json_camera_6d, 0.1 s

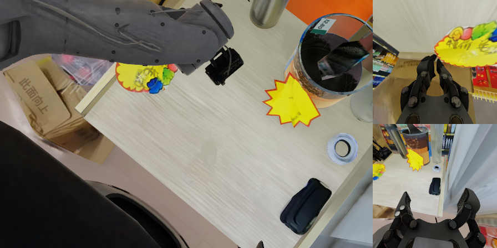R 185 229 855, 49 -78 38, 86 50 -9, 121. L -15 -190 1001, -11 -24 96, -76 65 7, 0. Camera 1023, 0 -15 -99
{"right": {"position": [0.185, 0.229, 0.855], "rotation": [0.118, -0.376, -0.919, 0.862, 0.498, -0.093], "gripper": 0.121}, "left": {"position": [-0.015, -0.190, 1.001], "rotation": [0.644, 0.722, 0.253, -0.757, 0.649, 0.074], "gripper": 0.000}}

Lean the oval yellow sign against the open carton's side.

{"right": {"position": [0.185, 0.229, 0.855], "rotation": [0.118, -0.376, -0.919, 0.862, 0.498, -0.093], "gripper": 0.121}, "left": {"position": [-0.003, -0.214, 1.009], "rotation": [0.654, 0.711, 0.259, -0.747, 0.662, 0.069], "gripper": 0.000}}
